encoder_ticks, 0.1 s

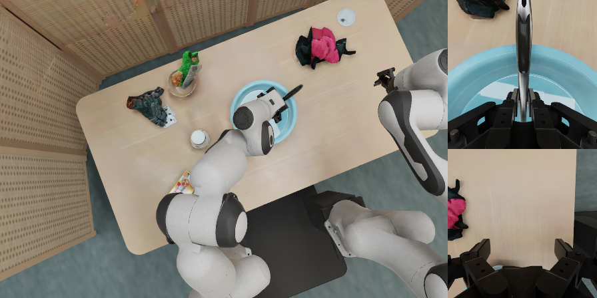R joints -7 -24 -12 -140 -6 117 30, 393 -393 322, 0 -1 -100, -100 0 0, 85. L joints 12 36 -43 -129 -10 177 17, 513 -112 85, 15 -50 -85, -96 -28 0, 13. Camera 325 154 1329, 7 -2 -100, -32 -95 -1
1969,1778,1912,454,1980,3374,2391,85,2181,2459,1555,583,1938,4065,2241,13

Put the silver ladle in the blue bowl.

1969,1778,1912,454,1980,3374,2391,85,2198,2480,1536,591,1942,4069,2257,0
